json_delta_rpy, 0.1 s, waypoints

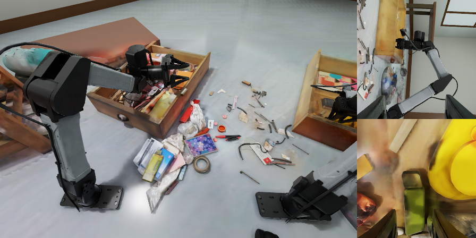R 314 -602 54, 7 -1 -100, -31 -95 -1, 35. L 411 11 219, 6 -100 -2, 6 -1 100, 55. Camera -82 -2 555, 61 7 -79, 5 -100 -5

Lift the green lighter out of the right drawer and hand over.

{"right": {"position": {"x": 1.3, "y": -0.3, "z": -26.9}, "rotation": {"roll": -0.2, "pitch": -0.2, "yaw": 0.1}, "grip": 0.34}, "left": {"position": {"x": 0.0, "y": 0.0, "z": 0.7}, "rotation": {"roll": 0.1, "pitch": -0.1, "yaw": -0.1}, "grip": 0.55}}
